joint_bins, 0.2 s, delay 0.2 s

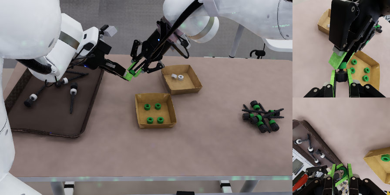R joints 37 31 2 -87 42 129 50, 536 140 105, -13 60 -79, -60 -69 -42, 27. L joints -33 4 24 -132 -72 124 92, 515 168 97, 7 -80 -60, -78 -42 47, 26. Camera -256 197 709, 73 -10 -67, -7 -99 8

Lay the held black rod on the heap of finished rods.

145 118 115 116 101 147 154 105 128 128 128 128 128 128 128 0
